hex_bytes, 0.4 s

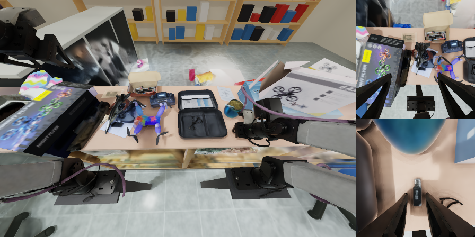R 305 445 231, 2 90 43, 100 0 -5, 35. L -365 154 294, -2 89 46, 100 1 4, 90. Camera 458, 1 82 57, 100 -1 0

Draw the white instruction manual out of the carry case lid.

88C8076C27ED7EF80998B814A0190578D7CD8E4AB3
